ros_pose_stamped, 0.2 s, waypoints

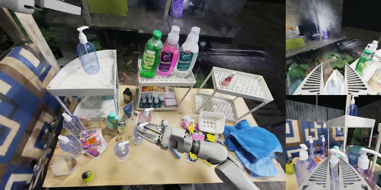R 464 171 163, 45 88 -16, 89 -46 0, 26. L 719 397 563, 69 -56 -46, -63 -77 0, 64. Camera 248 234 753, 56 -14 -82, -11 -99 10
right_pose: {position: {x: 0.4638, y: 0.1709, z: 0.1631}, orientation: {x: -0.650, y: -0.396, z: -0.554, w: 0.338}}
right_gripper: {position: 0.0261}
left_pose: {position: {x: 0.7194, y: 0.3966, z: 0.5630}, orientation: {x: 0.805, y: -0.287, z: 0.489, w: 0.174}}
left_gripper: {position: 0.0643}

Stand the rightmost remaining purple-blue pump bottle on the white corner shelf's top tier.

right_pose: {position: {x: 0.4605, y: 0.1721, z: 0.1821}, orientation: {x: -0.651, y: -0.395, z: -0.553, w: 0.339}}
right_gripper: {position: 0.0004}
left_pose: {position: {x: 0.7194, y: 0.3964, z: 0.5630}, orientation: {x: 0.805, y: -0.287, z: 0.489, w: 0.173}}
left_gripper: {position: 0.0658}
